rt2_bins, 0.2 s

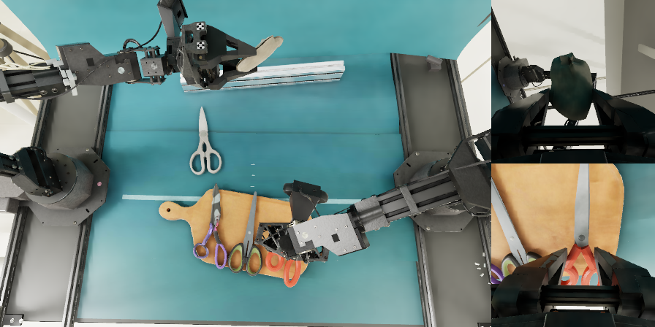R -138 -92 58, 0 -1 -100, -24 -97 1, 33. L 153 5 354, 6 -100 5, -15 5 99, 53. Camera -168 2 806, 29 1 -96, 2 -100 -1

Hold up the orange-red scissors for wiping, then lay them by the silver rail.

0 137 128 149 129 128 142 255 122 126 129 125 139 120 210
